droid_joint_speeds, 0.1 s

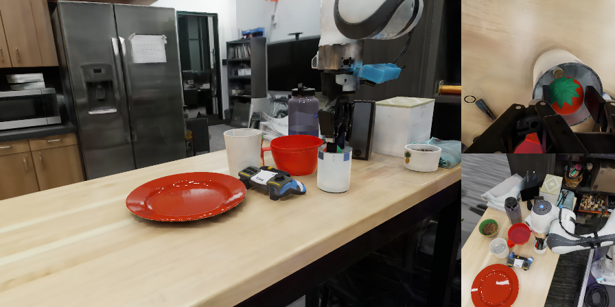R joints 9 -21 -2 -137 1 116 -8, 433 55 100, -1 0 -100, -25 97 1, 43. Camera 22 621 288, 79 -54 -28, -58 -82 -5

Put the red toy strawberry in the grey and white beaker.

[0.00, -0.01, 0.00, 0.04, -0.01, -0.08, 0.01, 0.41]
